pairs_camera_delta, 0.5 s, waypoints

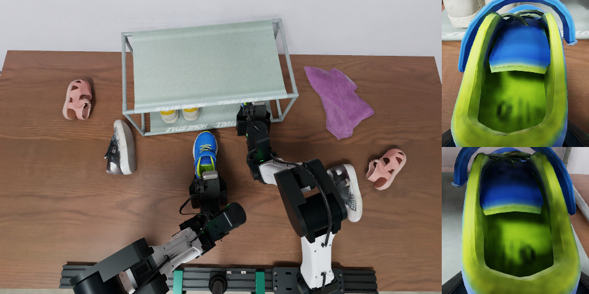R 99 -128 881, -5 -81 59, 100 -6 1, 59. L -42 89 801, -12 -74 66, 99 -10 6, 60. Camera 848, 1 -28 -96

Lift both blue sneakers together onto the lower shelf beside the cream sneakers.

R: position x=+3 y=-10 z=+28 rotation rx=-4.4 ry=+0.4 rz=+0.4 grip=-5 | L: position x=+1 y=+0 z=+0 rotation rx=+0.3 ry=+0.1 rz=+0.2 grip=-7
